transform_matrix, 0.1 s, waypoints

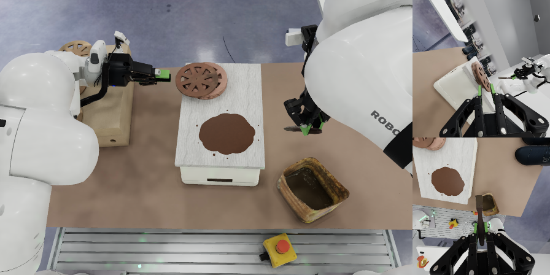R 293 -186 341, -7 -1 -100, 21 -98 -1, 20. L 558 148 187, -5 -100 -6, -34 -4 94, 28. Camera -11 0 869, 47 4 -88, 0 -100 -4
right matrix: 0.976 0.207 -0.073 0.293 0.207 -0.978 -0.009 -0.186 -0.073 -0.006 -0.997 0.341; gripper: 0.020
left matrix: 0.939 -0.340 -0.048 0.558 -0.066 -0.043 -0.997 0.148 0.337 0.939 -0.063 0.187; gripper: 0.028

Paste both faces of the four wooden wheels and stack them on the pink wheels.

right matrix: 0.976 0.208 -0.065 0.293 0.208 -0.978 -0.001 -0.186 -0.064 -0.012 -0.998 0.340; gripper: 0.000
left matrix: 0.877 -0.477 -0.047 0.552 -0.073 -0.037 -0.997 0.147 0.474 0.878 -0.067 0.190
